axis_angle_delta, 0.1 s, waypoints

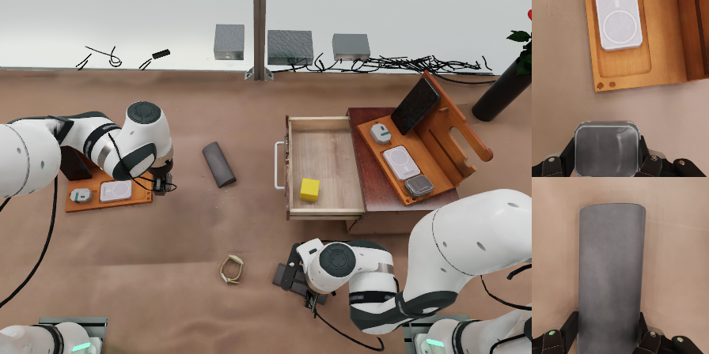R 158 -153 11, 0 1 -100, 94 -35 0, 63. L 462 296 98, 1 16 -99, 100 3 1, 63. Camera 14 7 1021, 45 -3 -89, -1 -100 2

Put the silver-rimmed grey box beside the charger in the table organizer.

right position: -0.1 -0.1 -0.2; rotation: -0.59 0.79 0.18 0.5; gripper: 2.4
left position: 0.2 2.4 0.3; rotation: -0.89 0.21 0.42 2.1; gripper: 2.3
